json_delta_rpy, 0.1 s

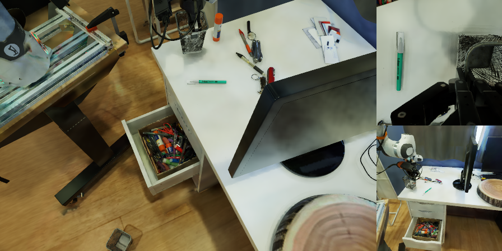R 423 -295 122, 10 2 -99, 64 76 8, 6. Camera -42 -685 662, 34 31 -89, 66 -75 0

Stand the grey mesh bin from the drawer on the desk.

{"arm": {"position": {"x": 0.0, "y": -0.2, "z": -3.1}, "grip": 0.00}}
